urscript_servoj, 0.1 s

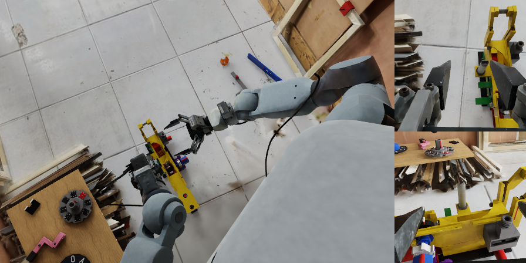R joints -57 43 -24 68 38 35 -29, 389 -149 134, 51 81 -29, 84 -54 0, 101. L joints 42 -60 43 -109 -65 27 -56, 403 -35 204, 63 -27 -73, -40 -92 -1, 43. Camera 124 44 1181, 19 -26 -95, -80 -60 0
servoj([-0.9947, 0.7496, -0.4175, 1.1794, 0.6615, 0.6169, -0.5135]) # right
rq_move(1) # right
servoj([0.7284, -1.0420, 0.7449, -1.9033, -1.1353, 0.4754, -0.9707]) # left
rq_move(146) # left

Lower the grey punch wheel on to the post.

servoj([-1.0200, 0.7612, -0.3750, 1.1844, 0.6451, 0.6037, -0.5253]) # right
rq_move(0) # right
servoj([0.6364, -0.8821, 0.6997, -1.9913, -1.2652, 0.5549, -0.8877]) # left
rq_move(144) # left
